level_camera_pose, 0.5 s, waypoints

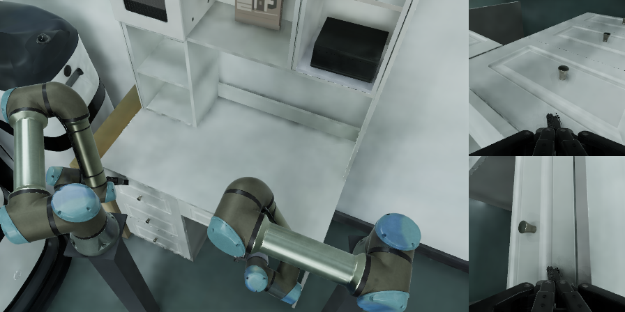R 91 1523 683, 6 65 76, 28 -74 61, 0. L -470 1522 947, 70 64 31, -71 62 33, 0. Camera 1482, 0 81 58, 100 0 0
R523881421506565576528426561000 L383880487570564531429562533000

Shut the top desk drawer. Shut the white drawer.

R523881421507565576528426561000 L383881487570564530429562533000
